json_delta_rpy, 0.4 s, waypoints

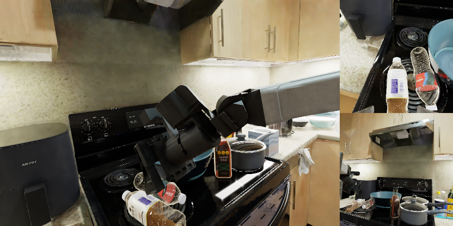R 406 291 145, 80 20 -57, 23 -97 -1, 73. Camera 87 470 368, 81 -56 -15, -58 -81 -7

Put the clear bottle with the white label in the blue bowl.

{"arm": {"position": {"x": -2.0, "y": -0.4, "z": -30.9}, "rotation": {"roll": -2.4, "pitch": 2.4, "yaw": -0.6}}}
